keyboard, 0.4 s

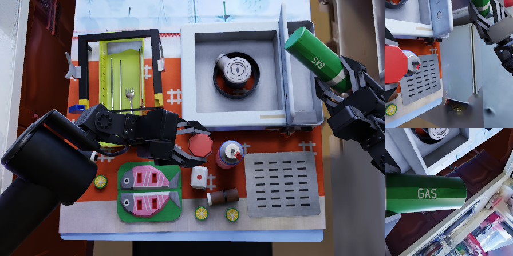R 267 621 229, -29 36 89, 59 -67 46, 52. L 2 637 83, 81 57 -9, -12 0 -99, 46. Camera 843, -2 98 19, 100 2 0

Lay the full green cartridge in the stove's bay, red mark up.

R> d8 f20 w5 k10 e11 j8 x40 L> x45
